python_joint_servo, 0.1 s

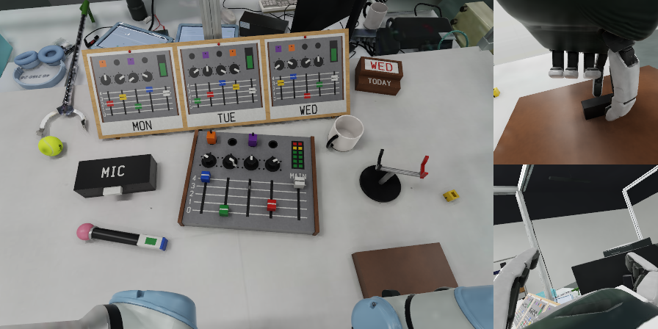R joints 84 -82 82 -189 -82 6, 774 -791 378, 59 72 38, 81 -50 -30, 94, tips 37 78 213, 34 190 206, 11 102 144, -14 105 142, -31 108 141. L joints 5 -183 -51 37 93 152, 58 -414 61, 0 1 -100, 0 -100 -1, 46, tips -31 93 213, -34 152 215, -15 98 148, 10 103 143, 26 109 141. Camera 157 -4 779, 46 -5 -89, -12 -99 0
right.servo_j([1.460, -1.424, 1.433, -3.300, -1.425, 0.104])
right.gripper.move(0.094)
right.move_thumb(0.037, 0.078, 0.213)
right.move_index(0.034, 0.190, 0.206)
right.move_middle(0.011, 0.102, 0.144)
right.move_ring(-0.014, 0.105, 0.142)
right.move_little(-0.031, 0.108, 0.141)
left.servo_j([0.092, -3.195, -0.888, 0.653, 1.615, 2.659])
left.gripper.move(0.046)
left.move_thumb(-0.031, 0.093, 0.213)
left.move_index(-0.034, 0.152, 0.215)
left.move_middle(-0.015, 0.098, 0.148)
left.move_ring(0.010, 0.103, 0.143)
left.move_little(0.026, 0.109, 0.141)

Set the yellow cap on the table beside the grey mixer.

left.servo_j([0.093, -3.204, -0.913, 0.684, 1.616, 2.658])
left.gripper.move(0.053)
left.move_index(-0.034, 0.151, 0.215)
